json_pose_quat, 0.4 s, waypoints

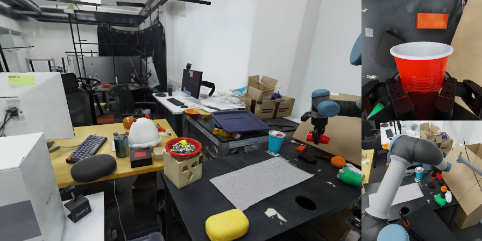R 427 -637 124, -15 -19 -97, -3 -98 20, 56. Camera 253 596 579, 71 -61 -34, -65 -76 1
{"arm": {"position": [0.427, -0.637, 0.124], "rotation": [0.098, 0.992, -0.025, -0.074], "gripper": 0.056}}

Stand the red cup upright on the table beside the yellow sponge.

{"arm": {"position": [0.464, -0.493, 0.161], "rotation": [0.034, 0.994, 0.083, 0.064]}}
